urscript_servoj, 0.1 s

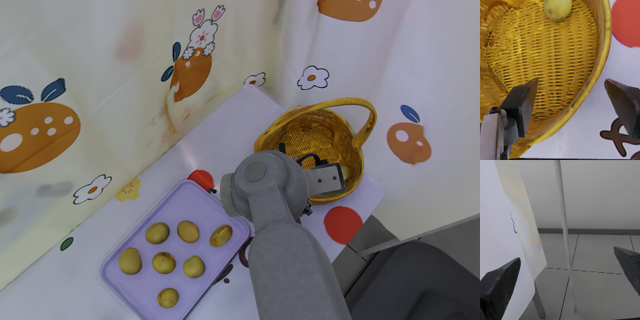R joints -97 63 72 133 39 -35 -25, 424 -335 203, 93 26 -28, 26 -96 -1, 88. L joints -46 -43 86 -87 -32 -14 62, 505 136 124, -2 -47 -88, -78 56 -28, 62. Camera 449 386 753, 28 -29 -91, -72 -69 -1
servoj([-1.6917, 1.1073, 1.2631, 2.3284, 0.6792, -0.6036, -0.4297]) # right
rq_move(0) # right
servoj([-0.7955, -0.7514, 1.4964, -1.5241, -0.5636, -0.2383, 1.0757]) # left
rq_move(75) # left

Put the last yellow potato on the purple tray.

servoj([-0.7893, -0.8018, 1.4682, -1.5634, -0.4678, -0.2876, 1.0698]) # left
rq_move(77) # left
